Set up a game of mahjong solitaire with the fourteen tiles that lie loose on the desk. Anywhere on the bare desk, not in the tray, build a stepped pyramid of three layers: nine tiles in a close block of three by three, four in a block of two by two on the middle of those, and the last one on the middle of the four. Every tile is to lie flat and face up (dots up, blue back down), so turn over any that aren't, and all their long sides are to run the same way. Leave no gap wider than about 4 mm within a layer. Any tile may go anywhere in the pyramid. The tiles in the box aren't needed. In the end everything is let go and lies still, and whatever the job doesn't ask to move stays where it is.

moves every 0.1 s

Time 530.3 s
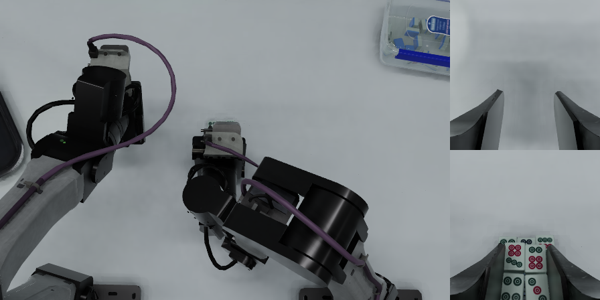C571 R498708333502513599600502497033 L457701334501572569600500499040

R499498500
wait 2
R499498500500500500507
R499498501
R499499501500499500516
R499499501500499500516
R499499500500499500511
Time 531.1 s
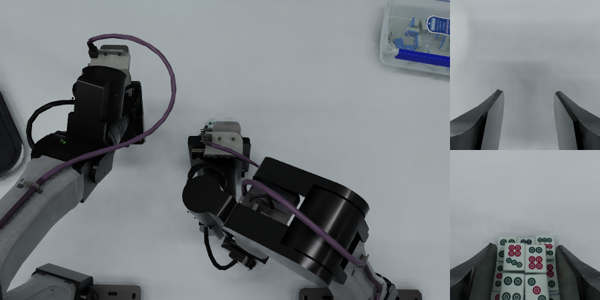C571 R498708333503513599600502497047 L457701334501572569600500499040

hold
hold
hold
R498490501502499503528
R496481502503499505528
R496478503504499506517
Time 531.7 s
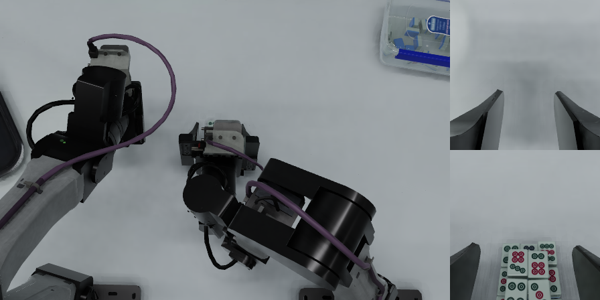C571 R498705333502512599600504497075 L457701334501572569600500499040

R496480502503499506500
R497485501502499504500
R497485501502499504500
R499501500497497499500
R500517499491494494500
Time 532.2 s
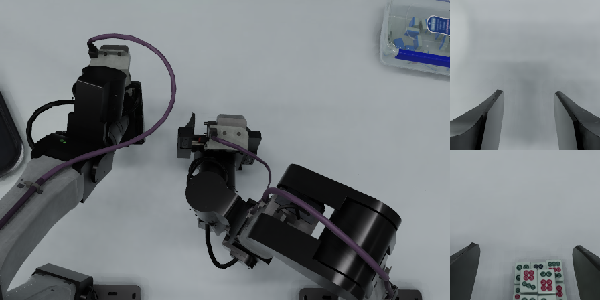C571 R497698334501508600599511498075 L457701334501572569600500499040

R507529491483492491470
R513535483477490489470
R524533472469487488482
R531534464463485487500
R532525462460483490500
